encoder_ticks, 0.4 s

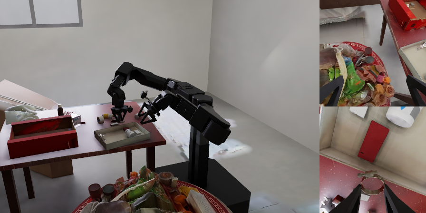R joints -110 29 113 -89 -76 68 56, 528 -130 86, -1 2 -100, 81 58 0, 36. L joints 94 -72 -66 132 85 50 -69, 511 291 256, 78 -14 -61, -17 -98 0, 99. Torso joints 204. Base. Camera 901 1557 803, -34 -88 -34, -93 36 0
801,2383,3331,1032,1181,2816,2681,36,3117,1233,1302,3554,3020,2619,1259,99,204,0,0,2048

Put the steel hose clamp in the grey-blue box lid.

772,2285,3388,1059,1042,2664,2728,0,3117,1233,1302,3554,3020,2619,1259,99,204,0,0,2048
